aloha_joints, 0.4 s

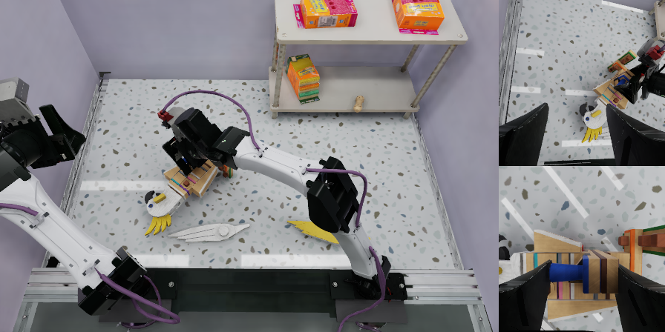R joints 58 127 114 -30 3 5, 320 183 145, 43 59 -68, 78 -62 -4, 63. L joints 50 66 102 -82 46 20, 212 381 389, 86 -10 -50, 3 -97 24, 64. Camera -170 15 961, 49 0 -87, 0 -100 1
[0.869, 1.157, 1.788, -1.431, 0.802, 0.358, 0.74, 1.018, 2.208, 1.989, -0.528, 0.049, 0.093, 0.72]

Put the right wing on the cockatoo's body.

[0.869, 1.157, 1.788, -1.431, 0.802, 0.358, 0.75, 0.848, 2.166, 1.974, -0.516, -0.205, 0.285, 0.25]
